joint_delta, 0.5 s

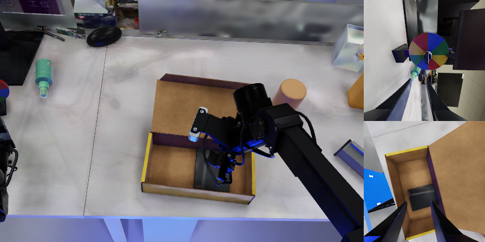R joints 21 101 85 -54 -19 -50, 352 -106 136, 15 41 -90, 96 -27 4, 47. L joints 18 116 26 89 2 -88, 416 427 82, 96 27 -7, 8 -2 100, 29. Camera -4 -1 857, 51 -3 -86, 6 -100 7

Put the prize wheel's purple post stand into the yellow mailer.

R500493486506477503499 L505523543523435471501
